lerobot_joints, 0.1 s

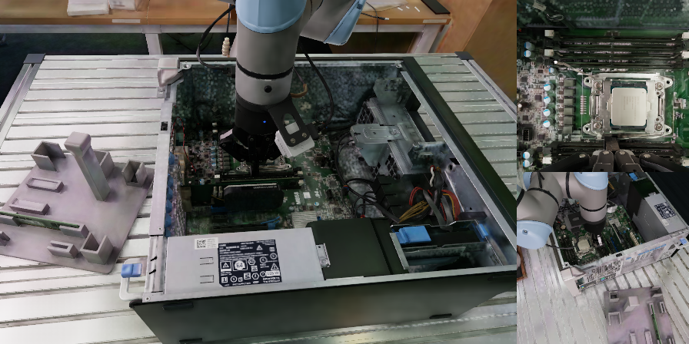R joints 60 -91 141 -139 -90 -30, 361 -59 43, -1 0 -100, 1 100 0, 1. Camera 749 -133 505, -63 13 -77, 13 99 7
{"j1.pos": 59.6, "j2.pos": -91.1, "j3.pos": 141.2, "j4.pos": -139.3, "j5.pos": -90.1, "j6.pos": -29.6, "grip.pos": 1}

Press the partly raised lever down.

{"j1.pos": 59.6, "j2.pos": -90.6, "j3.pos": 141.6, "j4.pos": -140.0, "j5.pos": -90.1, "j6.pos": -29.5, "grip.pos": 0}
